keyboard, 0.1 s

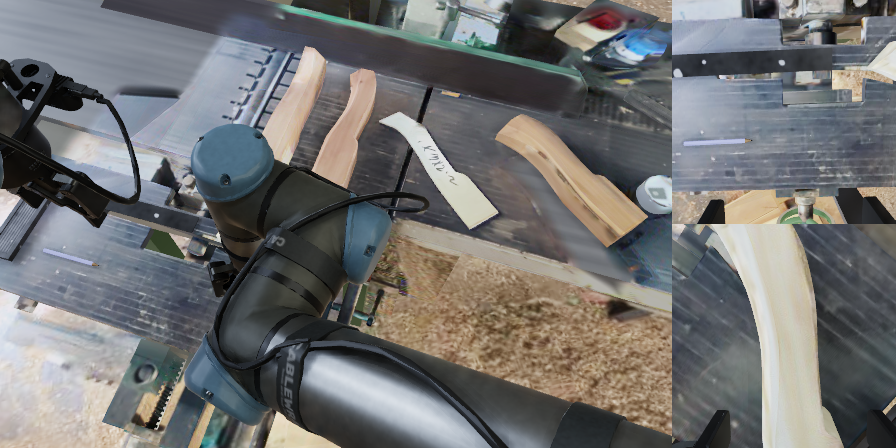R -97 666 248, 1 100 0, 94 0 35, 88. L -346 535 298, 0 100 0, 95 0 -31, 87. Camera 738, 0 89 46, 100 0 0

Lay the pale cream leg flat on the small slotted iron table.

R> d10 r17 w3
